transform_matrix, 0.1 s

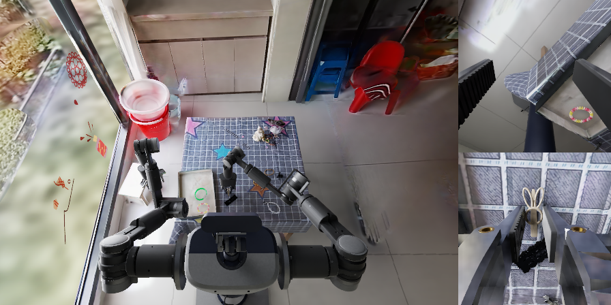R 470 21 22, -1 1 -100, 5 -100 -1, 18. L 446 413 159, -9 -1 -100, 66 -75 -5, 74. Camera -157 -2 1401, 55 1 -84, 0 -100 -1
right matrix: 0.999 0.054 -0.008 0.470 0.054 -0.999 0.005 0.021 -0.008 -0.005 -1.000 0.022; gripper: 0.018
left matrix: 0.749 0.657 -0.086 0.446 0.659 -0.752 -0.013 0.413 -0.074 -0.047 -0.996 0.159; gripper: 0.074

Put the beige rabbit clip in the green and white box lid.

right matrix: 0.999 0.052 -0.001 0.472 0.052 -0.999 0.011 0.021 0.000 -0.011 -1.000 0.036; gripper: 0.000
left matrix: 0.750 0.656 -0.085 0.446 0.658 -0.753 -0.013 0.413 -0.073 -0.046 -0.996 0.159; gripper: 0.073
